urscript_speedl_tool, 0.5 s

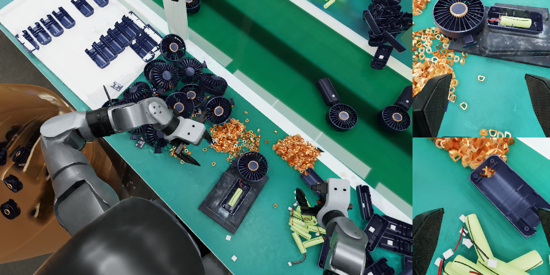R 284 660 76, 2 77 64, 99 5 -9, 81. L -6 608 170, 66 65 -37, -48 -2 -88, 64. Camera 708, 0 95 33, 100 0 0

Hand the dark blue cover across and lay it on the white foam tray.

speedl(in_tool([0.002, 0.021, 0.001, 0.03, -0.01, -0.04]), a=5) # right
rq_move(0) # right
speedl(in_tool([0.000, 0.000, 0.000, 0.00, 0.00, 0.00]), a=5) # left
rq_move(52) # left
